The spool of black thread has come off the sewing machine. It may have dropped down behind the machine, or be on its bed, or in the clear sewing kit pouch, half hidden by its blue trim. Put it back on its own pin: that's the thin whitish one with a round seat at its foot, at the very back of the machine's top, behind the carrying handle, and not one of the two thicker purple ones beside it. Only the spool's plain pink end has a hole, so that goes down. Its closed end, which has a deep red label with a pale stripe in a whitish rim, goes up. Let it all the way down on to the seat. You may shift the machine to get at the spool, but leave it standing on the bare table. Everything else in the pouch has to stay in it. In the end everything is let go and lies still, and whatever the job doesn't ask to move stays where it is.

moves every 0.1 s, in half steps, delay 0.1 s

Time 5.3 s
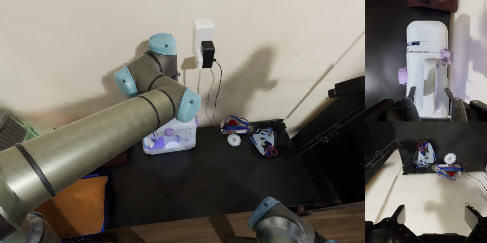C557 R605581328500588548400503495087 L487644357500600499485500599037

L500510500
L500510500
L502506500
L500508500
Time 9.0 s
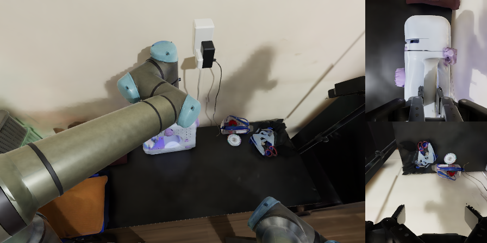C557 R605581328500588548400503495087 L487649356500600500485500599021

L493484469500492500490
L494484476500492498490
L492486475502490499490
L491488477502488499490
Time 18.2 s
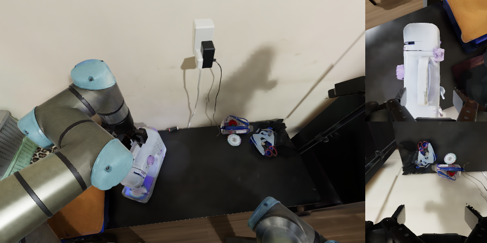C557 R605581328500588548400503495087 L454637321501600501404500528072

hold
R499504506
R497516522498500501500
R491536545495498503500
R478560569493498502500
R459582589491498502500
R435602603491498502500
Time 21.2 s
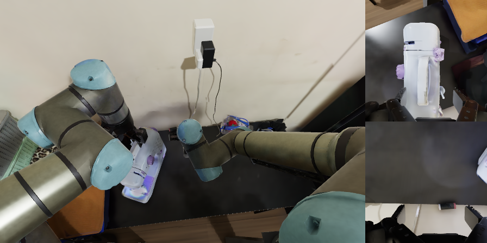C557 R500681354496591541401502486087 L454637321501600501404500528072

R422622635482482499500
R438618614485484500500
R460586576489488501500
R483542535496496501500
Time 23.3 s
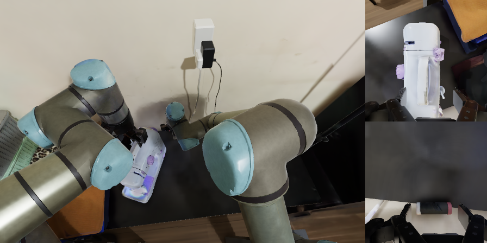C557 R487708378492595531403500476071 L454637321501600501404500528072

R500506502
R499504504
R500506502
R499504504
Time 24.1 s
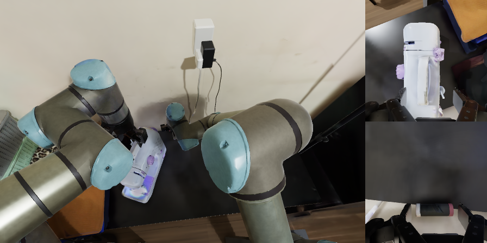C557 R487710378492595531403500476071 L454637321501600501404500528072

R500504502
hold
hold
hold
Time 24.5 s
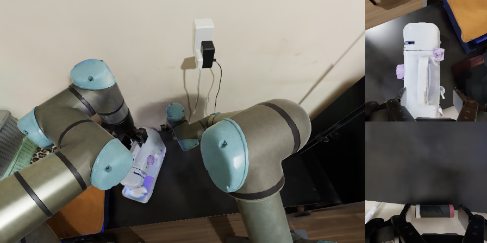C557 R487711378492595531403500476071 L454637321501600501404500528072

hold
R500500502500500500460
R500500502500500500460
R500500500500500500460
R500500498500500500460
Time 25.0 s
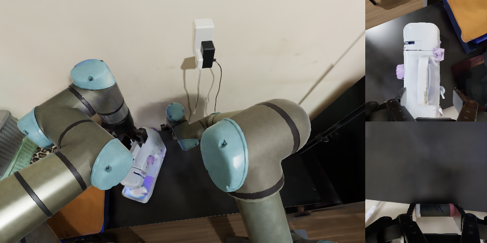C557 R487710379492595531403500476057 L454637321501600501404500528072

R500500498500500500460
R500500498500500500460
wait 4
R502492492
R504484484
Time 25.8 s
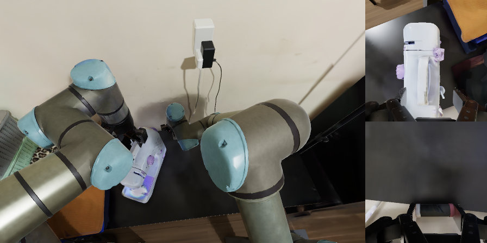C557 R487710378492595531403500476057 L454637321501600501404500528072

R504482484
R504476484
R504476483
R505470479
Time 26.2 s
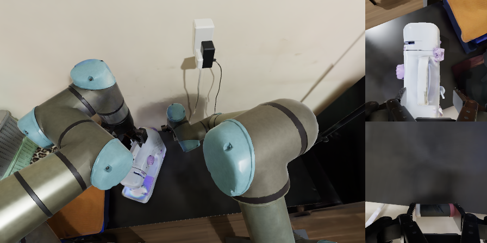C557 R488707375492595531403500476057 L454637321501600501404500528072

R504474483
R506472483
R506474483
R505472481
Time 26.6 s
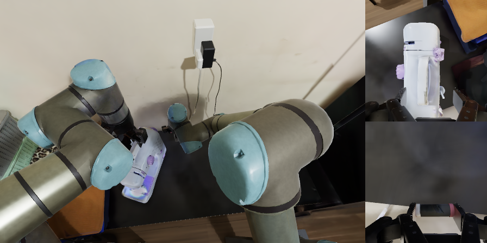C557 R490703372492595531403500476057 L454637321501600501404500528072

R505472481
R503480488
R501490496
hold
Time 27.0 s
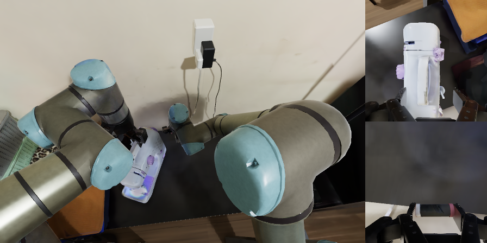C557 R491700369492595531403500476057 L454637321501600501404500528072

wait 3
R498496501
R493490502501494504490
R489482503504486507490
R483474504507478512490
R480464505511472515490
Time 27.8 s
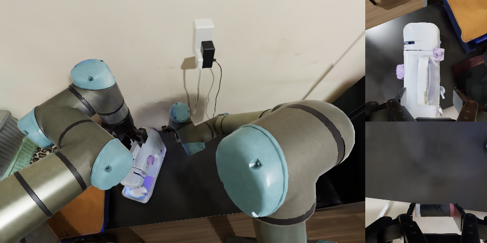C557 R488697370486594532405497469057 L454637321501600501404500528072

R476452504514466520490
R472438503519460521490
R471428501525454523490
R470414496533450523490
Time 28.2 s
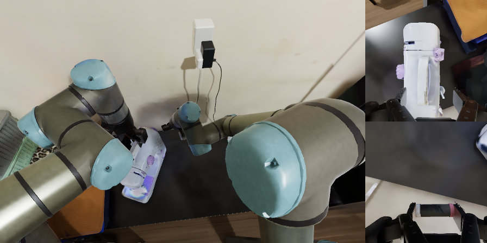C557 R483687370466587537416490446057 L454637321501600501404500528072

R473402491540446522490
R475390483546444522490
R479382476551442519490
R482376465557442519490
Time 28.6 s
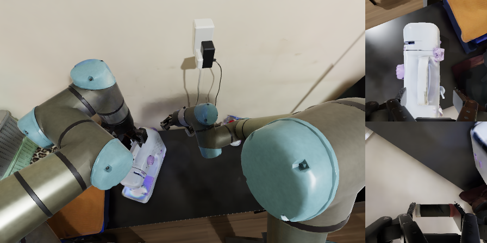C557 R478668368441569542441499419057 L454637321501600501404500528072

R489372454564444516490
R494370443569446513490
R501372432574448510490
R504376420576450509490
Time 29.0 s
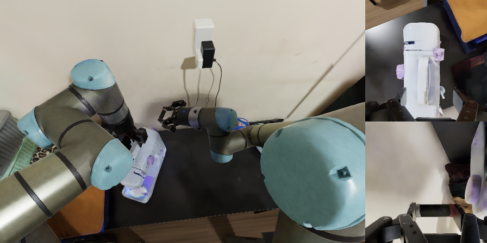C557 R476644358421544541471532410057 L454637321501600501404500528072

R510386414577454507490
R512394406575458507490
R514406404573462504490
R516420403569466503490
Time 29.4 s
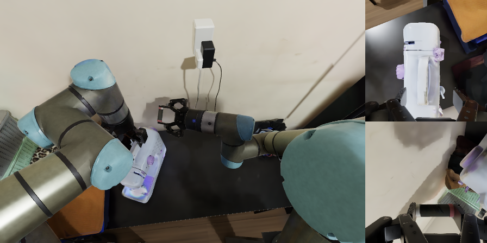C557 R478624342408522533492571430057 L454637321501600501404500528072

R517434407565472502490
R516446413559476503490
R513458423551480503490
R512468437541484500490
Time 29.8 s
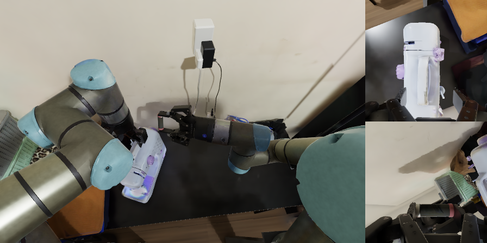C557 R480613326403510524499592461057 L454637321501600501404500528072

R510478453529488499490
R507488471518492501490
R503496486508496500490
hold
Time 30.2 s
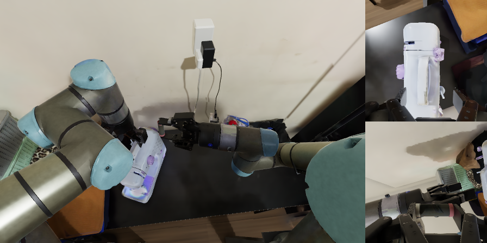C557 R482610319402506519501597475057 L454637321501600501404500528072

hold
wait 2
L502500499
L507502496497506497500
L514502493494512492500
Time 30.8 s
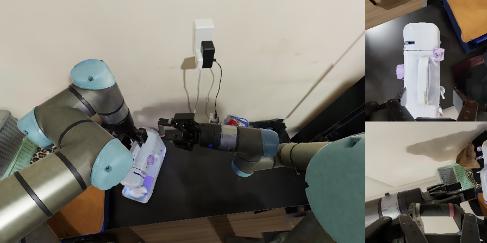C557 R482610319402507519502597474057 L454637321501600500404501528072

L519504488491520485500
L526502486490524481500
L533502484489530477500
L539502483488534474500
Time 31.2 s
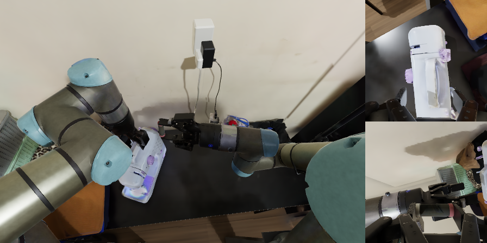C557 R482610319402507519502597474057 L458637318511599493410513542072

L545496485489538468500
L548490483493542463500
L551484486496544458500
L550480488499544454500
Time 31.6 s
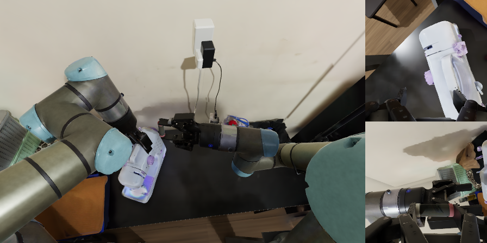C557 R482610319402507519502597474057 L467636315530594483429534562072

L552476491502544453500
L551466494507542450500
L548460500509540449500
L543454503513538448500
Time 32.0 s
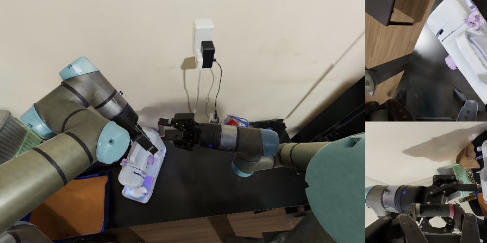C557 R482610319402507519502597474057 L476630313552582474461549578072

L539450508518536447500
L535448509522532448500
L530448514522526448500
L523448514523522452500
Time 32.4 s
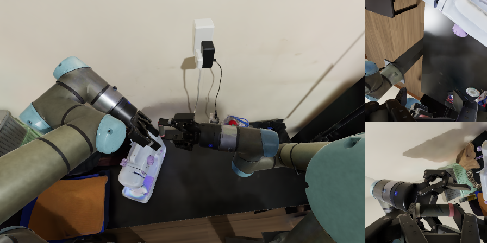C557 R482610319402507519502597474057 L482621315570565470495546588072

L519450515522520456500
L513456514522516462500
L511460515521512466500
L507466514518508471500
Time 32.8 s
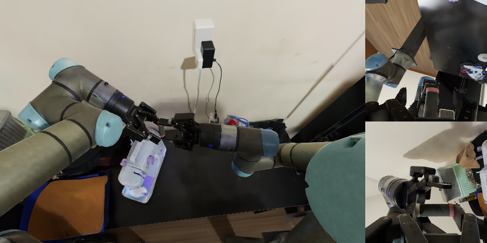C557 R482610319402507519502597474057 L485612317582549470515532593072

L504476509512506478500
L500486506507504487500
L501494502503502495500
L500500502
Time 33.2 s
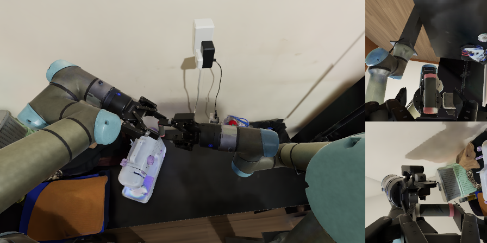C557 R482610319402507519502597474057 L486609319585543470520525595072

hold
hold
hold
hold
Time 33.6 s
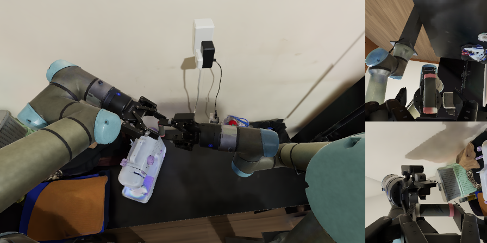C557 R482610319402507519502597474057 L486609319585542470520525595072

L500496502500500500460
L498494501500500500460
L498494501500500500460
L498498500500500500460
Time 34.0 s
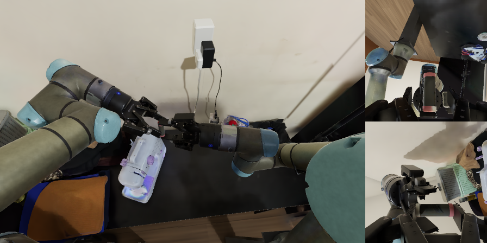C557 R482610319402507519502597474057 L485609319585542470520525595036

L500498500500500500460
L500498500500500500468
L500498500500500500480
L500498500500500500482
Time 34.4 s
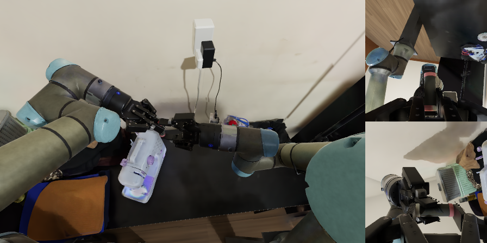C557 R482610319402507519502597474057 L485608319585542470520526594019

L500498500500500500482
L500498500502500500482
hold
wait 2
R500500500500500500527
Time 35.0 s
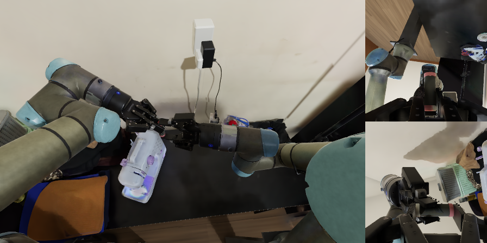C557 R482610319402507519502597474057 L485608319585543470520525595019

R500500500500500500527
R500500500500500500527
R500500500500500500521
R500500500500500500509
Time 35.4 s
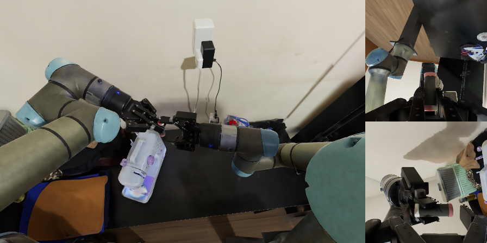C557 R482610319402507519502597474084 L485608319585543470520525595019

hold
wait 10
L493508504
L473524516506500500490
L445548531512498501490
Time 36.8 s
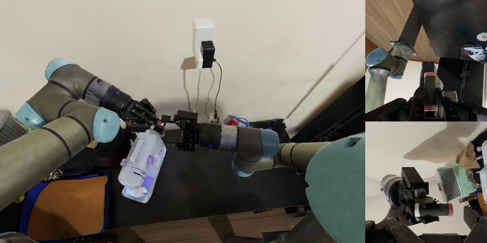C557 R482610319402507519502597474085 L484609320585543471520524595019

L415568542520498501490
L396582544522500502490
L385586539524502502490
L385584529522502502490
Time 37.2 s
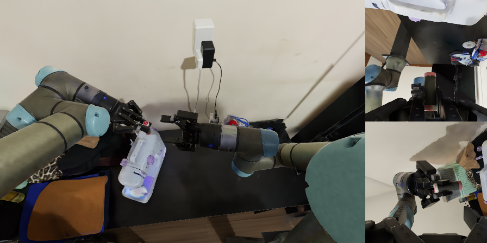C557 R482610319402507519502597474085 L467623327585547477520511597019

L394574520520502501490
L415560509515502500490
L443538504508502500490
L475518502
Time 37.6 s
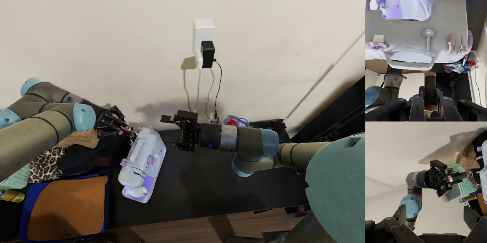C557 R482610319402507519502597474085 L450634330585549481521501598019

L494506500
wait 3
L500508500
L500516500
L498520500
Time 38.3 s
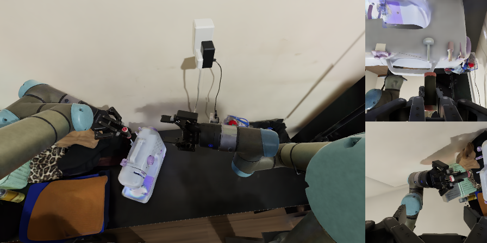C557 R482610319402507519502597474085 L450635330585549481521500598019

L498518500
L498516500
L499516498
L499514498
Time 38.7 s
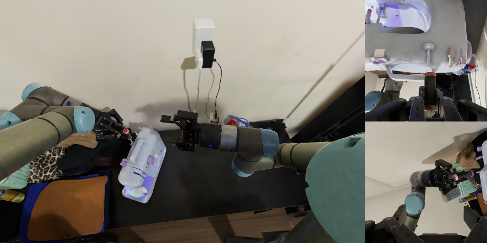C557 R482610319402507519502597474085 L449638330585549481521500598019

L498510500
L498510500
L498510500
L500510500
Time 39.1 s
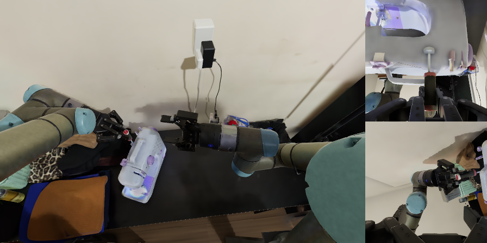C557 R482610319402507519502597474085 L449640329585549481521500598019

L500508500
L500508500
L500508500
L500508500
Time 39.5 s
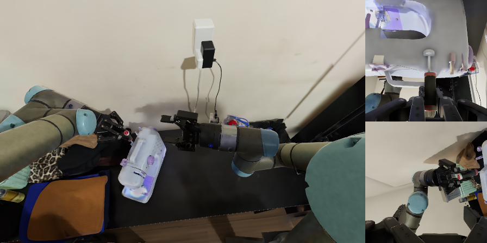C557 R482610319402507519502597474085 L449641330585549481521500598019

L500506498
L500506498
L500506500
L500508500
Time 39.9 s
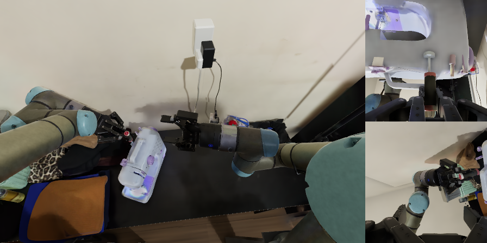C557 R482610319402507519502597474085 L449642329585549481521500598019

L500508500
L500506500
L500506500
L500506498
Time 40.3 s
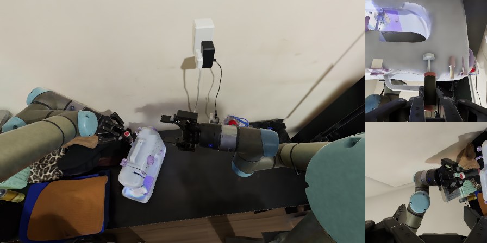C557 R482610319402507519502597474085 L449643330585549481521500598019

L500508498
L500506500
L500506500
hold
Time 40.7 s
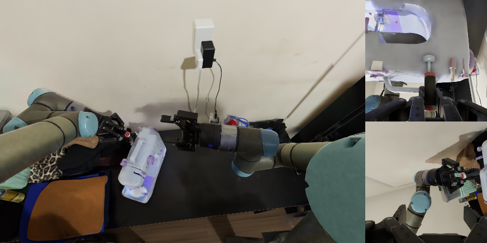C557 R482610319402507519502597474085 L449644329585549481521500598019

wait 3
L500506500
L500508500
L500510500
L500510500
L500510500
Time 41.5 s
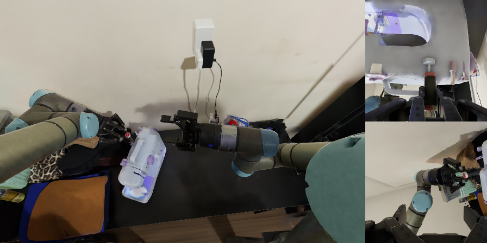C557 R482610319402507519502597474085 L449645329585549481521501598019

L500508500
L500506500
L500506500
L500506500
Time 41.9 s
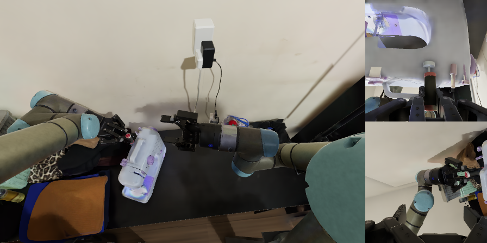C557 R482610319402507519502597474085 L449646330585549481521501598019

L500506500
L500506500
L500506500
L500506498
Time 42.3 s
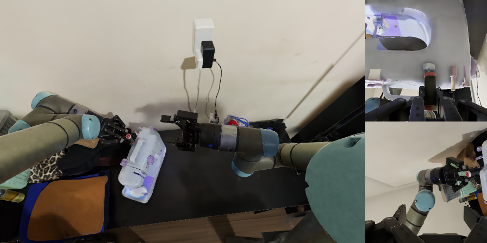C557 R482610319402507519502597474085 L449647330585549481521501598019

L500506500
L500506500
L500506500
L500504500
